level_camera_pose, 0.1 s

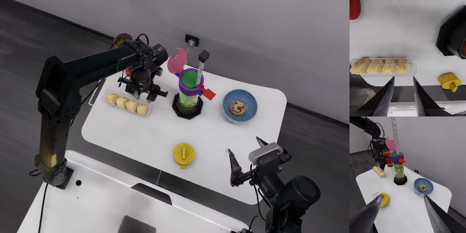R 196 670 122, -37 34 86, 92 0 39, 87. L -111 821 324, -6 98 -18, 94 -1 -35, 38. Camera 912, 0 95 30, 100 0 0
R549667281463534586592500539087 L472705331494598482594499465038

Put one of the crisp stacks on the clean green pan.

R549667281463534586592500539088 L471705330493598480594499465038
